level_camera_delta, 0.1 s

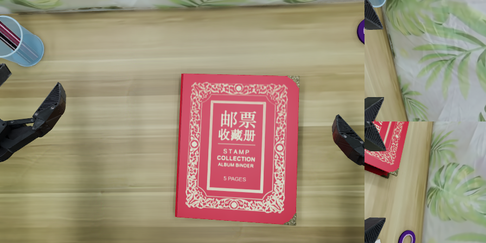R 298 548 59, -30 62 72, 95 14 28, 103. L -264 489 112, 34 46 82, 94 -11 -33, 103. Camera 720, -4 100 6, 100 4 0

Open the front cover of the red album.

R492511497497499504499 L519494509502501494499
